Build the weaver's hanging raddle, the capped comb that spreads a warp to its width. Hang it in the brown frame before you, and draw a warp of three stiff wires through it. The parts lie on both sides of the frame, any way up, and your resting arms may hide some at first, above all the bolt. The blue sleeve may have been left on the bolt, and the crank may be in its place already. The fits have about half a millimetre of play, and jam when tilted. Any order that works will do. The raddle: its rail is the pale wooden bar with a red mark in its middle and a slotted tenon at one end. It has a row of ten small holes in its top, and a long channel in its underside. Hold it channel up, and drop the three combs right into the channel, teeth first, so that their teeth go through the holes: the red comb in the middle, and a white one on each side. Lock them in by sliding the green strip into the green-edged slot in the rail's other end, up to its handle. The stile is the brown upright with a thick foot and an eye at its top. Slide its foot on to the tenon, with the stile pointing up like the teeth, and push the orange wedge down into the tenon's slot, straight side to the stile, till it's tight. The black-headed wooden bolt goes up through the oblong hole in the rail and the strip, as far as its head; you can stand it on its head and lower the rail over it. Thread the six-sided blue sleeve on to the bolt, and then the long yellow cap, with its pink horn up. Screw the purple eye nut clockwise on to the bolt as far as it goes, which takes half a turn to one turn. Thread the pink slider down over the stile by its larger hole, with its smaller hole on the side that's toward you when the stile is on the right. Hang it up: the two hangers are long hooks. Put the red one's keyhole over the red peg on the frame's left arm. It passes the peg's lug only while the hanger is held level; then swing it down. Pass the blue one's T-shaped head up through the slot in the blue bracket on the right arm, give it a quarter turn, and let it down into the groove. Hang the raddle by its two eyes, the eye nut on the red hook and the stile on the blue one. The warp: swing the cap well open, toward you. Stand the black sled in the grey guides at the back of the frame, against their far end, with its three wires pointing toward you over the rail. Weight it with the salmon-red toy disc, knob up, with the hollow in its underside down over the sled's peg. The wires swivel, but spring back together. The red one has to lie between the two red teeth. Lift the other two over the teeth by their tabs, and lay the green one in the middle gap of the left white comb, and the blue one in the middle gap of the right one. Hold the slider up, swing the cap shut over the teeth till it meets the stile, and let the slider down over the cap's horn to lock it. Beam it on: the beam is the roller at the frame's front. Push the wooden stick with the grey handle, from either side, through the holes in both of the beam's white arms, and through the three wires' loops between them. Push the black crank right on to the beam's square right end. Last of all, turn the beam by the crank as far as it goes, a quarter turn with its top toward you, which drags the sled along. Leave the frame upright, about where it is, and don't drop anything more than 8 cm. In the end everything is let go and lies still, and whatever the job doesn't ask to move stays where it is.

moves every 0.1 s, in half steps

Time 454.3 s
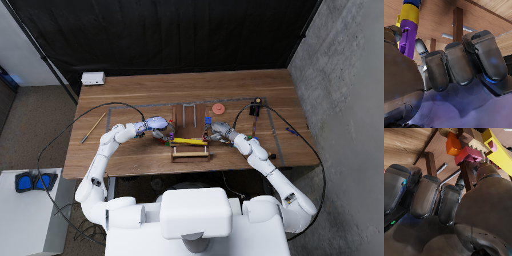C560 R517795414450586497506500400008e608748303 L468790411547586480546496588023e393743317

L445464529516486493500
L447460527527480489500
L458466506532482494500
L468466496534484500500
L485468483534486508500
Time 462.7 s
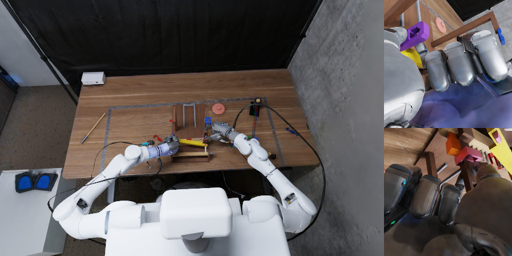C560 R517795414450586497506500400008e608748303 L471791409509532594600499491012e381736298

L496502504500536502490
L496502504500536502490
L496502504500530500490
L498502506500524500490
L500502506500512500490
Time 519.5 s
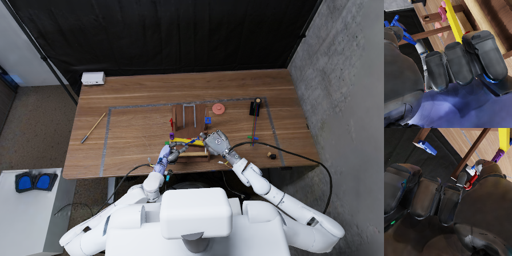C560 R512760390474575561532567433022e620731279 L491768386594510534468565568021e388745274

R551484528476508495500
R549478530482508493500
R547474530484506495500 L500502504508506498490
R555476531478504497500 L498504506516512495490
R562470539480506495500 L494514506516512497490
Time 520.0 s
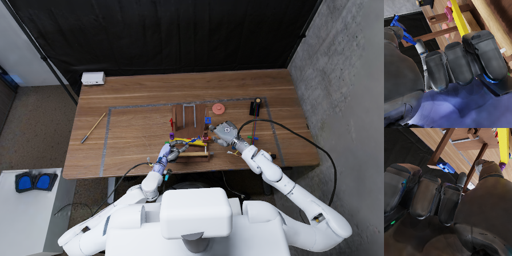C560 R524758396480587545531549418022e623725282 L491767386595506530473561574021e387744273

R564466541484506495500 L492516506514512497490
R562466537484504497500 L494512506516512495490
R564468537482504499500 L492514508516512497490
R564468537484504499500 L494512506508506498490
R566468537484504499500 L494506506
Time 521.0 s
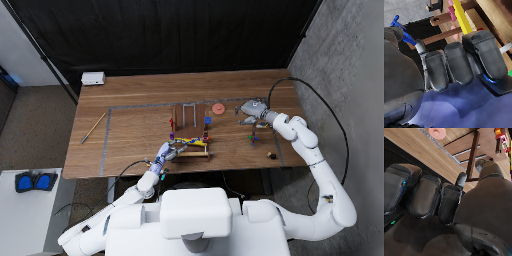C560 R557744412479596516528522406022e626717295 L490770387598500521482552583021e387744274

R575490524492500508500
R575496520492500508500e497508524
R575506516496500510500e493524518
R572516511497500514500
R566520507497500512500
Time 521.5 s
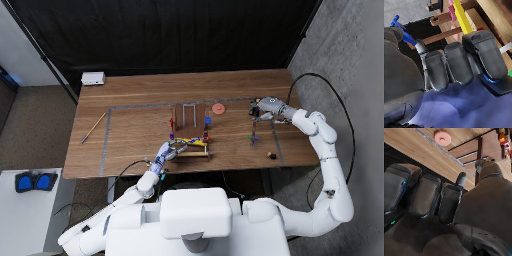C560 R574745415470595511527520406022e625719299 L490770387598500521482552583021e387744274

R544514504500502508500
R532516500502502508500e490530504
R528520497504500508500e488534503
R528522499502500506500
R522516499502500504500
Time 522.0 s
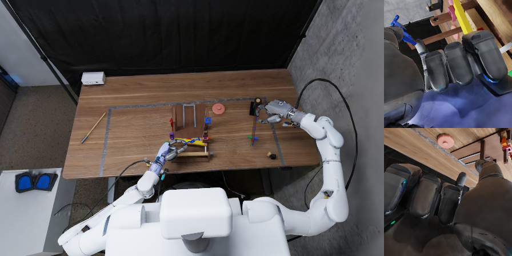C560 R583749415465593513526523406022e624723300 L490770387598500521482552583021e387744274

R518512499502500504500
R514512497502500504500
R512512499
R512512499502500504500
R512510499
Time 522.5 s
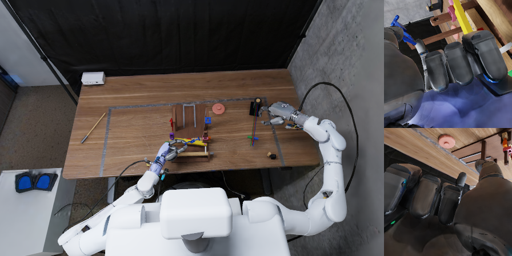C560 R586751414462591515525525407022e623725300 L490770387598500521482552583021e387744274

R510510498500500504500
R506506500
hold
hold
hold
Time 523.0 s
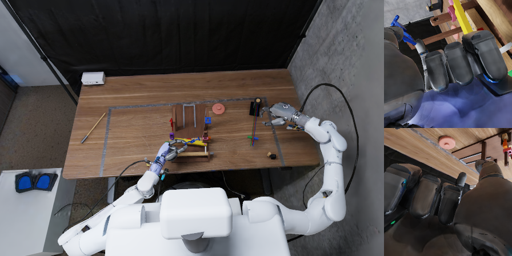C560 R587752414461591514525526407022e623725301 L490770387598500521482552583021e387744274

hold
R473498515494506506500
R447494529485512511500
R432494531483512511500
R431494521484508509500
R429488517486506507500
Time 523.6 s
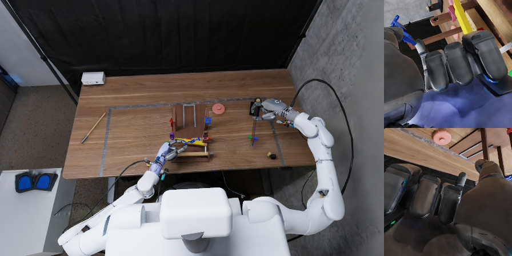C560 R575750421454588508513516402022e623726301 L490770387598500521482552583021e387744274

R425484514486506507500
R452490506492502504500
R450488500494500502500
R440484501490502504500
R424478498490500504500
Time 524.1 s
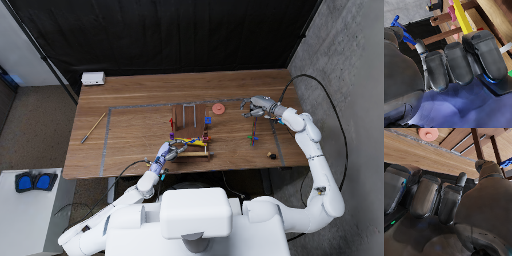C560 R560747423450586501509507401022e623724303 L490770387598500521482552583020e387744274

R452486498
R452486492496498500500
R440482491492500500500e495504516
R425476486492498500500e495504522
R450484492
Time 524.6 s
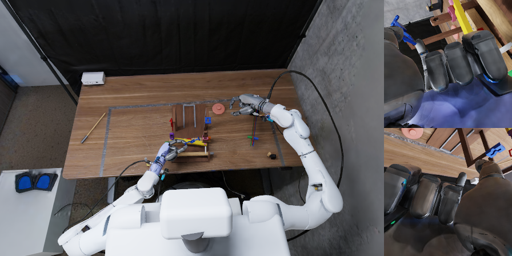C560 R546742421449586496509501400022e622724308 L490770387598500521482552583020e387744274

R453486488496496500500
R443486483494498498500
R429480479494494498500
R453486486496496498500
R455488484496496496500
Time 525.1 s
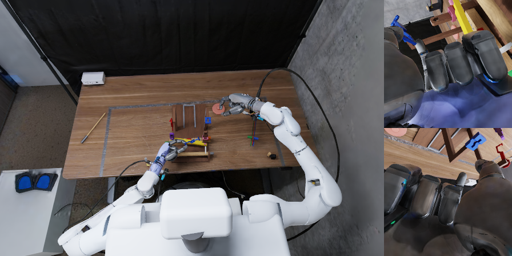C560 R534739418450586492511497401022e622722313 L490770387598500521482552583020e387744274

R443486477494496494500e488504533
R429482471494492494500e486506543
R453486482498494498500
R457490482498494494505
R445492475494494492505
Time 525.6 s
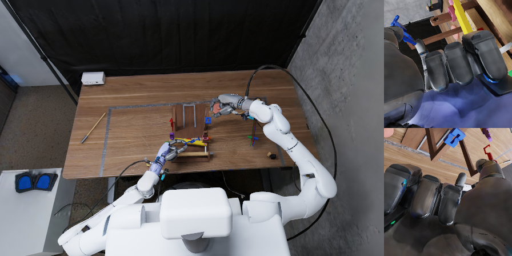C560 R521736414454588486515492401025e619722321 L490770387598500521482552583020e387744274

R428486464494490492500
R455490478498494494500
R457496476498494490500
R447502469495492486500
R430498457495488486500
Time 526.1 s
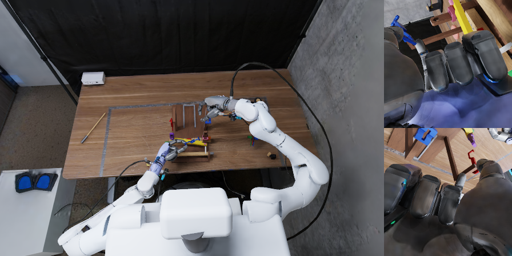C560 R507735406463591479520486403026e614720333 L490770387598500521482552583020e387744274

R457498474498492490500
R463512472499490484500
R458528466495490476500
R452526460495488480500
R472540467495488478500
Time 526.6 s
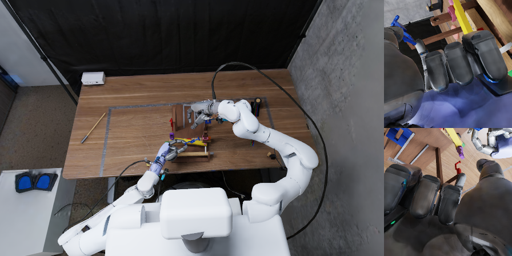C560 R497739399480595474526480405026e606716346 L490770387598500521482552583020e387744274

R487554473495490474500
R491550478495492478500e482464533
R501544488495494482500e493464522
R510540496497496484500
R512534499499498488500
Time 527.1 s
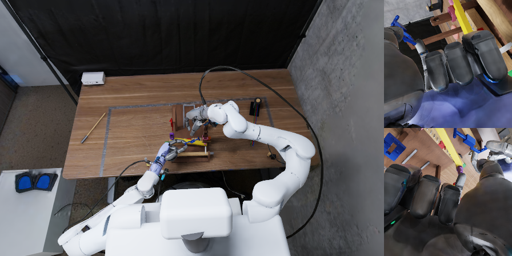C560 R496750395498596470527472408026e602710352 L490770387598500521482552583020e387744274

R506528496498498492500
R506522496498498492500
R504518496498498494500e502476506
R504514498498500494500e504472506
R510514500500500494500
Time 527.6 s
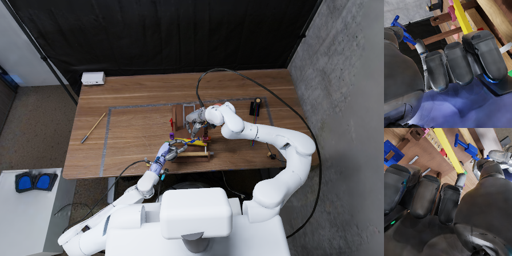C560 R497755394503595469527470409026e602707353 L490770387598500521482552583020e387744274

R506516498500500494500
R506516498
R502508498
Re502488502
Re502488502
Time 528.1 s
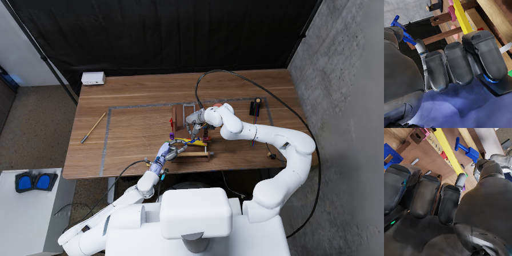C560 R498757394505595469526469409026e602707354 L490770387598500521482552583020e387744274

R504500500
hold
hold
R504518496498500498500
R506532490
R504528490
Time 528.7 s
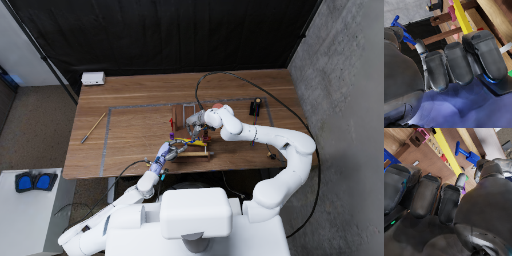C560 R498760393506595469526468409026e602707353 L490770387598500521482552583020e387744274

R504522490
R502520494
R504524492
R502520492
R502516492e504496496
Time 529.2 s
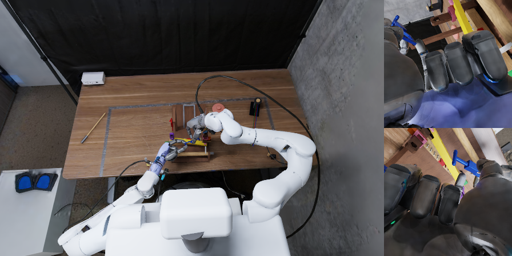C560 R499765392506595469526468409026e603709352 L490770387598500521482552583020e387744274

R502516494e504496498
R504514494
R500510496498500500490
R496506498498500500490
R496504500
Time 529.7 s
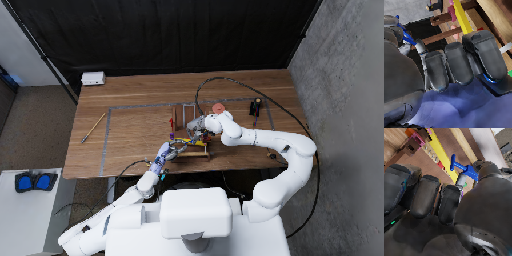C560 R499767391506595468526468409018e603709352 L490770387598500521482552583020e387744274

hold
hold
hold
hold
R500500500500500500483
R500500500500500500483
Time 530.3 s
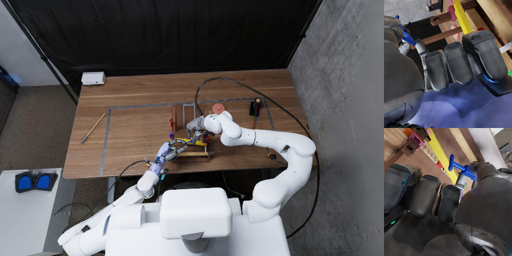C560 R499768391506594468526467409010e603709352 L490770387598500521482552583020e387744274

R500500500500500500493
R500500500500500500493
R500500500500500500493
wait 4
L500500500500500500514
L500500500500500500508
L500500500500500500507
hold
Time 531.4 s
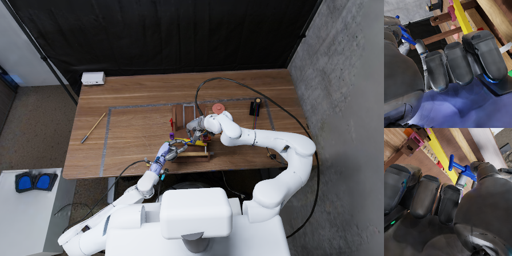C560 R499768391506594468526467409010e603709352 L490770387598500521482552583024e387744274

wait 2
L500502498500500500510
L498504496500500500510
L498504496500500500505
L498506496
L500504498
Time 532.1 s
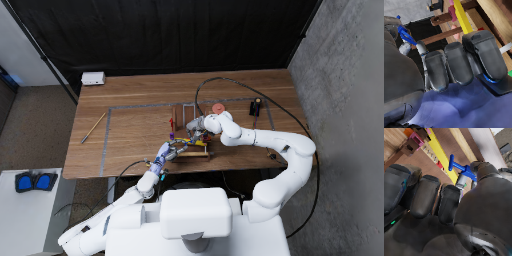C560 R499768391506594468526467409010e603708352 L490770387598499521483552584033e387744273

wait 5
Re504470506
Re506440510
R506498504e505426512
R506500502e502426510
R506502500
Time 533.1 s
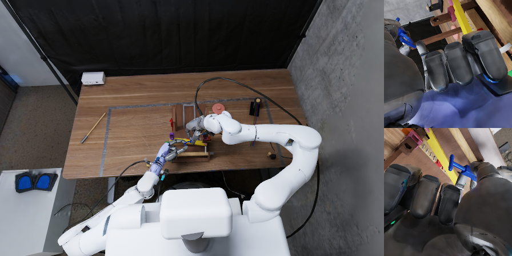C560 R498767391506595468526467409010e604696354 L490770387598499521482552584033e387744273

R508502500
hold
hold
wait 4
L478500495
L458498492
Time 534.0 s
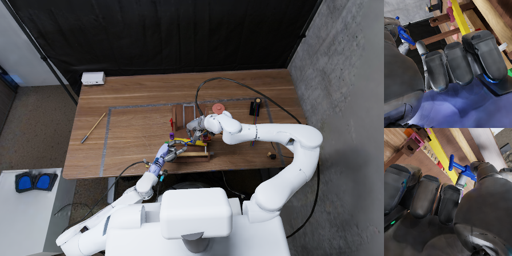C560 R499768391506594468526467409009e604694354 L488770386598499521483553583033e386742273

L451474510508500506500
L455450524515502513500
L473456521514502509500
L485452523513502511500
L486444531517504515500
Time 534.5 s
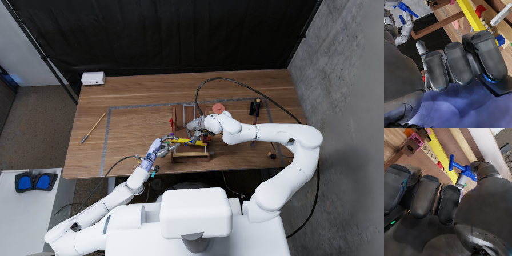C560 R499768391506594468526467409009e604694354 L480763390598507519480543588033e379733276

L484436537521504515500
R496496504508492492493 L478438535521504517500
R494494508519482487493 L472440535521506521500
R492496502515484489493 L479450529517504517500e496490502
R494500502515484489493 L471452529519506519500e498496494
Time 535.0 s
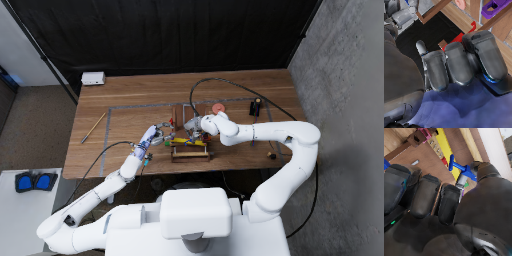C560 R498767392514596477531473409009e602692356 L475751397597519517478525594033e376727281

R492498508521480485493 L456452530521506523500
R494498504514486491493 L463460528517504515500
R496502504514486491493 L461468522515506517500e500500492
R497502512521480487493 L447472521519508525500e501502486
R493504512525476485493 L425464528523506527500
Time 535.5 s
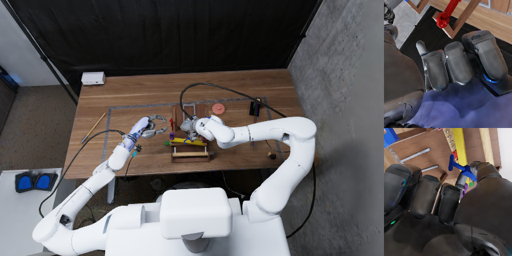C560 R496766395527596499545487412009e597687359 L464743402592537514483505598033e375723279

R497506512525476487493 L423470524523508527500
R500506504514486491493 L449482516513504519500e504508492
R500508506514486493493 L447488511511504517500e507518488
R497508514520482491493 L438488507515508523500
R500508508514486493493 L441484513513504519500
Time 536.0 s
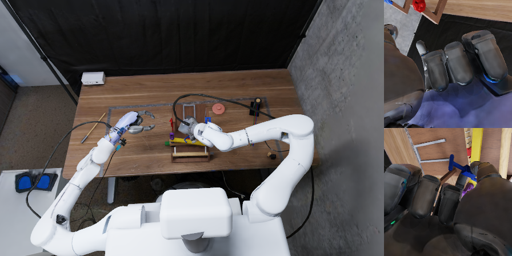C560 R496767398533592520557497418009e596684360 L450741405584553513490490599033e375723278

R502508508514486493493 L439492509511502519500
R501508516518482493493 L434502501511506523500e504510496
R502510510516484493493 L434500503511504521500e504514498
R504512510516486493493 L434498505511502519500
R501510514518484493493 L430502501511504521500
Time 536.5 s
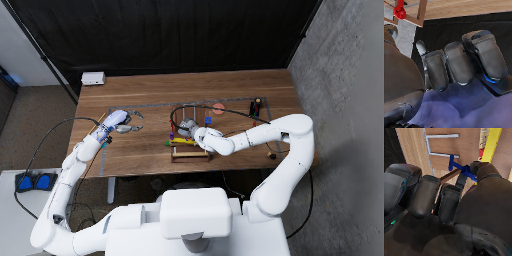C560 R496769402534586539568506427009e595683360 L435743404573566514498481598033e375723278

R503512512516484493493 L426504500509504520500
R505512514516484493493 L426504498509502522500
R505512516518484495493 L426508496509500524500e502508500
R507514516518486495493 L426508494507500522500e504510502
R508512510510492494493 L454500500506500510500
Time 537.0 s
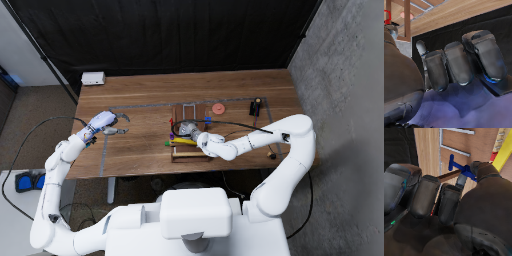C560 R497771405532577556578513438009e596683360 L418747403560579517505476597033e374722278

R507510512510492494493 L454500500505500512500
R503508516516486495493 L440512491505500520500
R509514516518484493493 L426512490505498522500
R510512510510492494493 L456502496503498512500
R509510512510492496493 L456506496501498514500
